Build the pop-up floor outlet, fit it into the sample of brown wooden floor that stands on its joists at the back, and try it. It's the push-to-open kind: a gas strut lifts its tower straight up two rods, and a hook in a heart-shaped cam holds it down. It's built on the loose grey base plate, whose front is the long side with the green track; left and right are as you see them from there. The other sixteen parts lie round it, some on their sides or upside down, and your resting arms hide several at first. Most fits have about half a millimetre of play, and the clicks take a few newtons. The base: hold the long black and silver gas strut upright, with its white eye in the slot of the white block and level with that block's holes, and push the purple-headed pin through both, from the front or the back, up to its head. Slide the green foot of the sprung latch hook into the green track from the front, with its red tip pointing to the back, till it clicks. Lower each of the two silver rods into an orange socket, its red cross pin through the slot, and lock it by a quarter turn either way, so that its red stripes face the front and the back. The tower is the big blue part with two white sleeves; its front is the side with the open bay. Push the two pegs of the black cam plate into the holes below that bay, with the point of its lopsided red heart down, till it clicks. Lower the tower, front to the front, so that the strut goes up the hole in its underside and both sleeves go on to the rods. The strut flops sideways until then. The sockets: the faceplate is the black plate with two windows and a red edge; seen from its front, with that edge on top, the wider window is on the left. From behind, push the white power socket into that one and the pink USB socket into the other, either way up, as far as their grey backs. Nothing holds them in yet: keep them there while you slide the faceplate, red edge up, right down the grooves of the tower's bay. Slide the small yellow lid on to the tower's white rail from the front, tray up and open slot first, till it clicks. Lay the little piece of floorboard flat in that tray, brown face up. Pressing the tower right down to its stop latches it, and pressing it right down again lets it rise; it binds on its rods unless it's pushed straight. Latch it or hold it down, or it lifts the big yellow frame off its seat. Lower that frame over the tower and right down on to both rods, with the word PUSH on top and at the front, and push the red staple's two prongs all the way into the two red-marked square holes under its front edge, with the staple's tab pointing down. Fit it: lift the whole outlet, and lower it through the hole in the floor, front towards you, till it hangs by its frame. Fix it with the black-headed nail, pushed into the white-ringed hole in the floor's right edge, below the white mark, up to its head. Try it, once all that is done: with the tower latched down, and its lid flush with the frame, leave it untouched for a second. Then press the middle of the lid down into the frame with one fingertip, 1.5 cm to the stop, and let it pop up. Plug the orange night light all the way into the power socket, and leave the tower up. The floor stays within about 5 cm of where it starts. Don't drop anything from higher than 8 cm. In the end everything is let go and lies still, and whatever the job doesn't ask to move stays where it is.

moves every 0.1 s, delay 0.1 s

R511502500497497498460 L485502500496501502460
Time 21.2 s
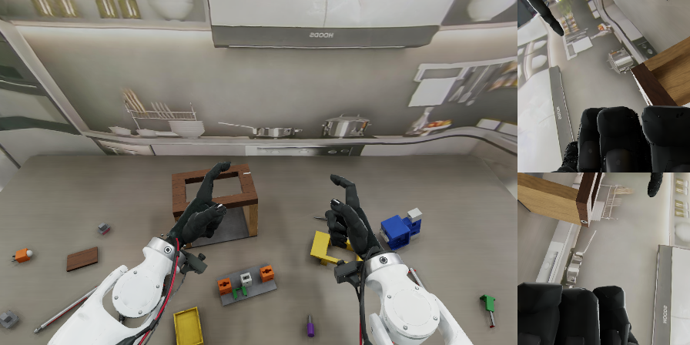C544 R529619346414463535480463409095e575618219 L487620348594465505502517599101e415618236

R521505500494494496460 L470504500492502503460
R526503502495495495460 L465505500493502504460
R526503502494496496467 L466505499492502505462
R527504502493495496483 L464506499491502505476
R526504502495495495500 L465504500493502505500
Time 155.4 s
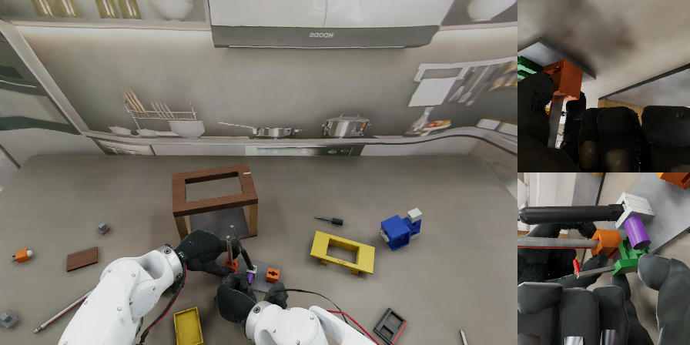C544 R487670326516575564594509466019e573617239 L482668341571568482523503597021e429622237

R494497492 L500502499
R495497496e502498503 L500502499
R495497498e502498504 L499502499
R494496499 L500502499
R494497499 L500502499
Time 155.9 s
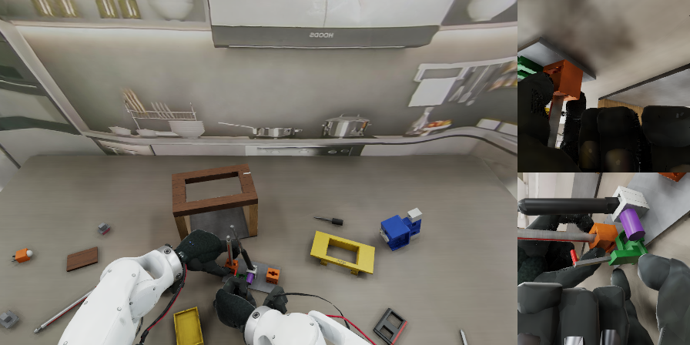C544 R487670325516576563594508466019e574617238 L482668341571568482523503597021e429622237

R495497499 L500502499
R495497499 L500502499
R497498499 L500502499
R498499499 L500502499
L500502499
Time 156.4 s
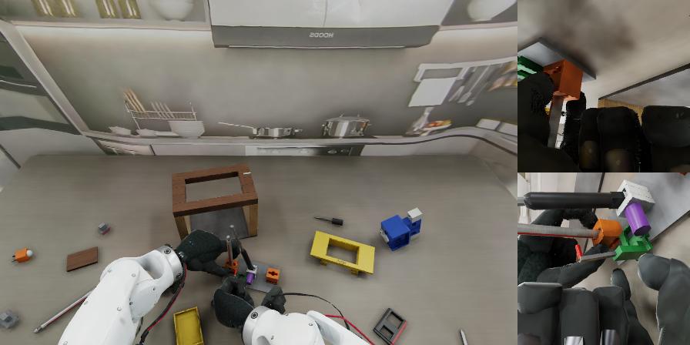C544 R485670324515575564594509467019e575617238 L482668341571568482523503597021e429622237

L500502499
L500502499
L500502499
L500502499
R501493487497501501505 L500502499
R502486474495501502505 L500502499
R503483470495500502500 L500502499
R509489475490501503500 L500502499
R514495479485502504500 L500502499
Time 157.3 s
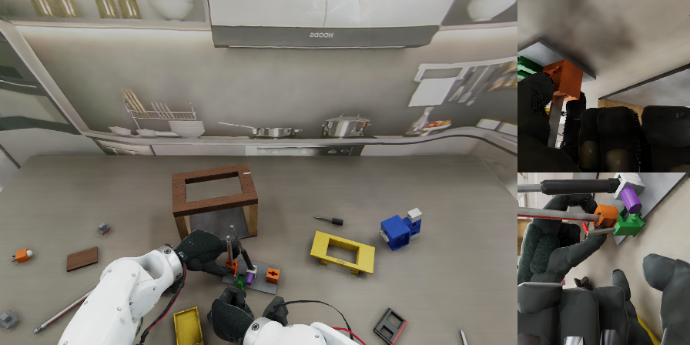C544 R486664313512583555593509465022e578616234 L482668341571568482523503597021e429622237

R514505501487502503500 L500502499
R509511517492502502500 L500502499
R508512522495502501500 L500502499
R505510516496501501500 L500502499
R505508514497501500500 L500502499
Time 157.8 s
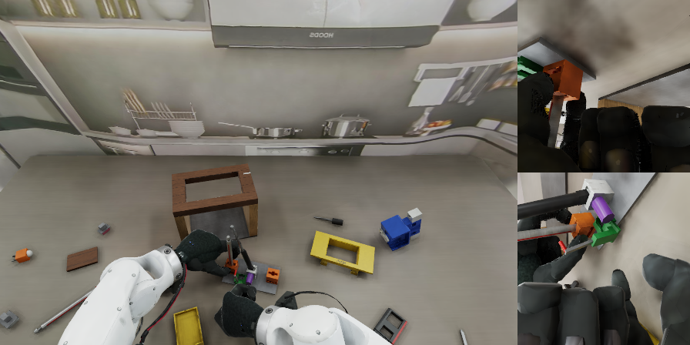C544 R490668316509591541592508462022e578616235 L482668341571568482523503597021e429622237

R504507512 L500502499
R503506511 L500502499
R502503506 L500502499
R502503505499500500500 L500502499
R502504506 L500502499
